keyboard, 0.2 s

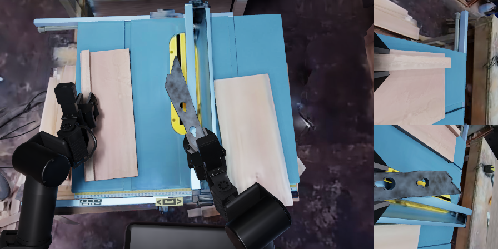R 27 878 162, -28 59 76, 94 0 34, 42. L -301 969 295, -8 66 74, 99 0 10, 23. Camera 1010, 0 98 22, 100 0 0

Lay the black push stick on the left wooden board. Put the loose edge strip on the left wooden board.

R> x42 L> d2 f1 x23
